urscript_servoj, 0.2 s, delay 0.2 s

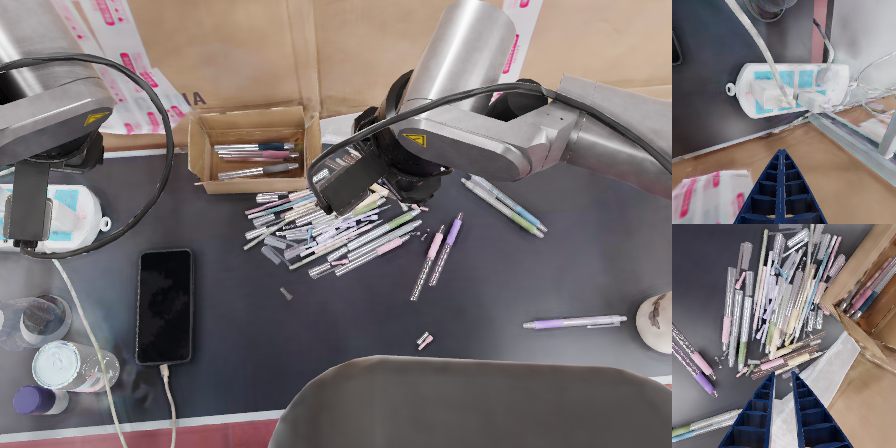R joints -87 -42 76 -90 97 -71 26, 423 -23 107, 11 15 -98, 72 67 18, 16. L joints -101 76 -102 -103 -97 -83 35, 395 387 162, 4 44 -90, -10 89 44, 0. Camera 131 22 797, 30 1 -95, 4 -100 0
servoj([-1.5258, -0.7351, 1.3292, -1.5668, 1.6902, -1.2464, 0.4548]) # right
rq_move(215) # right
servoj([-1.7597, 1.3249, -1.7810, -1.7974, -1.6882, -1.4489, 0.6081]) # left
rq_move(255) # left

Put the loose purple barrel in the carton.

servoj([-1.4451, -0.9065, 1.4086, -1.6430, 1.6596, -1.2909, -0.0433]) # right
rq_move(217) # right
